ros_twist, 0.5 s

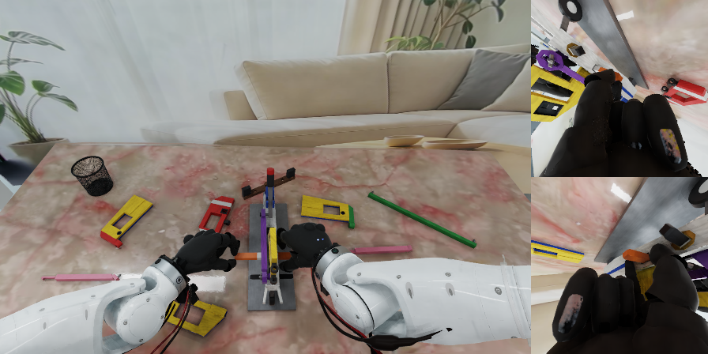R 421 -63 76, -2 66 -75, -100 -2 0, 33, tips -4 -133 192, 7 -169 187, -26 -133 97, -14 -131 88, 7 -125 77. L 414 49 84, 1 -79 -61, 100 2 0, 9, tips -33 140 189, -29 142 179, -41 124 94, -31 126 85, -12 122 85. Camera 96 -12 689, 68 -1 -73, 0 -100 1

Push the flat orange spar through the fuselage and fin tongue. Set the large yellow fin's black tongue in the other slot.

right_twist: {linear: {x: 0.003, y: -0.001, z: 0.002}, angular: {x: 0.00, y: -0.01, z: 0.00}}
right_gripper: {position: 0.032}
right_thumb: {thumb_x: 0.000, thumb_y: 0.000, thumb_z: 0.000}
right_index: {index_x: 0.000, index_y: 0.000, index_z: 0.000}
right_middle: {middle_x: 0.000, middle_y: 0.000, middle_z: 0.000}
right_ring: {ring_x: 0.000, ring_y: 0.000, ring_z: 0.000}
right_little: {little_x: 0.000, little_y: 0.000, little_z: 0.000}
left_twist: {linear: {x: -0.016, y: 0.012, z: -0.014}, angular: {x: -0.08, y: 0.00, z: 0.01}}
left_gripper: {position: 0.014}
left_thumb: {thumb_x: -0.003, thumb_y: -0.002, thumb_z: 0.001}
left_index: {index_x: -0.001, index_y: 0.002, index_z: 0.001}
left_middle: {middle_x: 0.000, middle_y: 0.000, middle_z: 0.000}
left_ring: {ring_x: 0.000, ring_y: 0.000, ring_z: 0.000}
left_little: {little_x: 0.000, little_y: 0.000, little_z: 0.000}
